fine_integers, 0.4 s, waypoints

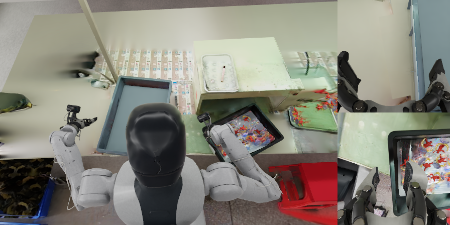R 327 -291 203, 42 5 -91, 37 -92 12, 42. L 456 467 231, 80 -16 -58, -18 -98 1, 121. Camera -87 -46 1289, 46 0 -89, -5 -100 -2
32689,-29089,20348,29673,6165,6660,4228,45626,46746,23123,27029,-2421,13838,12060

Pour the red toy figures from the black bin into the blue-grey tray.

30762,-30199,19996,29286,6750,5385,4165,45686,50274,23252,27051,-2348,13875,12060
